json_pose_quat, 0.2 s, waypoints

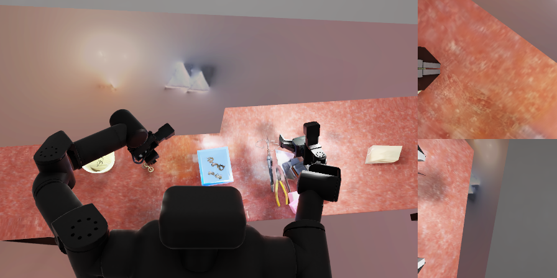R 470 -329 139, 80 21 -57, 27 -96 2, 107. L 364 225 17, 0 0 -100, -72 -70 0, 2. Camera 1 -10 1259, 35 0 -94, 4 -100 1
{"right": {"position": [0.470, -0.329, 0.139], "rotation": [0.055, -0.876, -0.126, -0.462], "gripper": 0.107}, "left": {"position": [0.364, 0.225, 0.017], "rotation": [0.000, 0.922, -0.388, -0.001], "gripper": 0.002}}

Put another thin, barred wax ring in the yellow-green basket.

{"left": {"position": [0.366, 0.225, 0.040], "rotation": [-0.001, 0.922, -0.388, 0.003], "gripper": 0.000}}
